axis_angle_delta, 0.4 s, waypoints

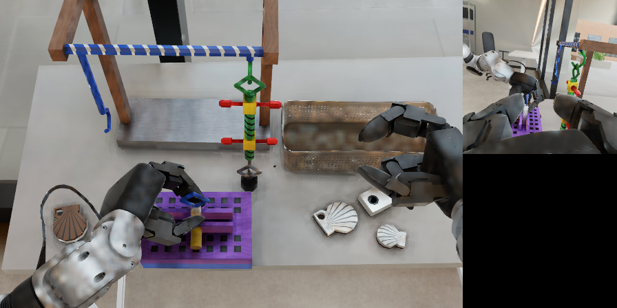R 314 -114 233, 3 100 8, 99 -4 13, 30, tips -21 79 124, -19 117 116, -53 60 56. L 297 77 105, 10 -71 -70, 99 10 4, 11, tips 1 73 125, 0 91 128, 42 40 58. Camera -3 -1 702, 55 5 -83, 6 -100 -2

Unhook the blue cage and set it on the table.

right rotation: 0.67 -0.28 0.69 0.1; gripper: 3.7; thumb: 0.0 0.0 0.0; index: 0.0 0.0 0.0; middle: 0.0 0.0 0.0
left position: 0.0 -2.4 -0.3; rotation: -0.85 0.37 -0.38 0.2; gripper: 0.0; thumb: 0.0 0.0 0.0; index: 0.0 0.0 0.0
